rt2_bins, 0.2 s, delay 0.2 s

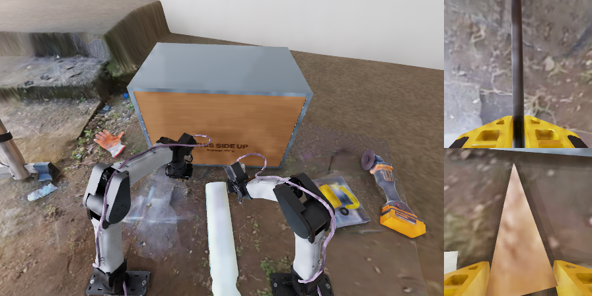R 392 -108 14, 59 5 -80, 9 -100 1, 49. L 382 136 79, 17 2 -98, -6 -100 -3, 9. Camera -100 -41 807, 67 1 -74, 1 -100 0

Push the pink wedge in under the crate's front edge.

0 136 129 128 128 128 128 151 128 128 128 128 128 128 255
